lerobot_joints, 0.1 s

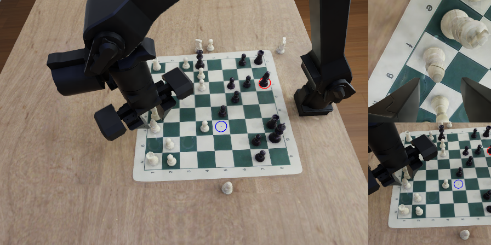R joints 8 115 85 -62 0 66, 362 49 53, -4 0 -100, -86 -52 3, 30. Camera 271 289 475, 6 -48 -88, -100 2 -7
{"j1.pos": 7.5, "j2.pos": 115.4, "j3.pos": 85.3, "j4.pos": -62.1, "j5.pos": -0.2, "j6.pos": 66.4, "grip.pos": 35}

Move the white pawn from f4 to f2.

{"j1.pos": 11.1, "j2.pos": 107.2, "j3.pos": 77.7, "j4.pos": -62.7, "j5.pos": -0.1, "j6.pos": 64.8, "grip.pos": 34}
